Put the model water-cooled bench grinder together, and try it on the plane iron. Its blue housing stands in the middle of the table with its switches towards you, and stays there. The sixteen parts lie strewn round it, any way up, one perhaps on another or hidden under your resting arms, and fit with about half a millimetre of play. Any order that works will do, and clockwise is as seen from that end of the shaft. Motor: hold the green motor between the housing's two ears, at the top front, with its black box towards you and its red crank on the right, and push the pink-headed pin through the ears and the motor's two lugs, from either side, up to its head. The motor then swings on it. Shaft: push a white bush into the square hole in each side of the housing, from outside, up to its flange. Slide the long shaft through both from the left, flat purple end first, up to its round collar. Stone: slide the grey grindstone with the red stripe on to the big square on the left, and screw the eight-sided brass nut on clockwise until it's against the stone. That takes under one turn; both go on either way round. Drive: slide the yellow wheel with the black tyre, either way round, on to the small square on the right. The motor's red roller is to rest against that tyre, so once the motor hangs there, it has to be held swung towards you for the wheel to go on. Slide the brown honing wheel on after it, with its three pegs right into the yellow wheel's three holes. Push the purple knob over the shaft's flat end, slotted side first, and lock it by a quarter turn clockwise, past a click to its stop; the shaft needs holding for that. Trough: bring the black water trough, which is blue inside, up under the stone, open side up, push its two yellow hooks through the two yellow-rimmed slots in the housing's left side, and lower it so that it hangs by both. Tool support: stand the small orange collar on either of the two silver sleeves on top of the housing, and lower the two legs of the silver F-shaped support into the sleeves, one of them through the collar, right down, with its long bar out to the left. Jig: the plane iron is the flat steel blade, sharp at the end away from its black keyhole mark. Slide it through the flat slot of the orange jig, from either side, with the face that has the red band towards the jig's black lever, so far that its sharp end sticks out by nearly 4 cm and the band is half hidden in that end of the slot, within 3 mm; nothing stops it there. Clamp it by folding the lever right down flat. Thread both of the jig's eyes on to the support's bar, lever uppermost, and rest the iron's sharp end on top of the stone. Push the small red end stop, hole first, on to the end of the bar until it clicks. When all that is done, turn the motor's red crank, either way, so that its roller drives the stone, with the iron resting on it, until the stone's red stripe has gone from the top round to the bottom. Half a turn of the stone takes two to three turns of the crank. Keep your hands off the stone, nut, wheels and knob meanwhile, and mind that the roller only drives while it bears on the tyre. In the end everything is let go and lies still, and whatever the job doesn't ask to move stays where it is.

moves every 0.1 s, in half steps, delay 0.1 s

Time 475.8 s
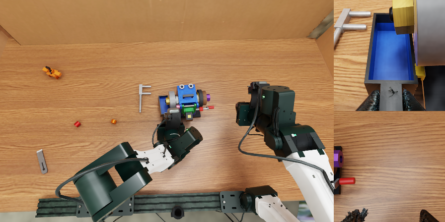C568 R565649313499577564600500502039 L499685316482547586598514513016

L546504507497512490490
L546504507497512490490
L546504507497512490490
L546504507497512490490
L500500500500500500490
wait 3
L508500501501502496490
L512498502500502494490
L516498501501504492490
L522498503502506488490
L527496503503506486490
L530496504501508484490
L534496505502508482490
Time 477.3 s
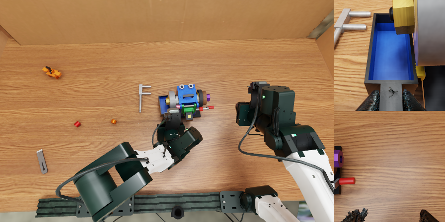C568 R565649313499577564600500502039 L499685316482547586598514513016

L539494505502510482490
L543494504503510480490
L547492505501512477490
L545488505503510480490
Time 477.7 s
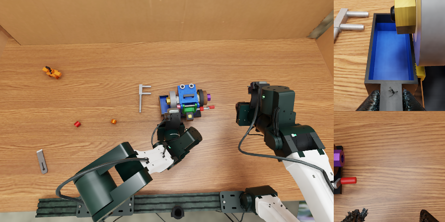C568 R565649313499577564600500502039 L500685316484547587599511513016

L541484504501510484490
L539484505501508484490
L539484505501508484490
L539484505501508484490
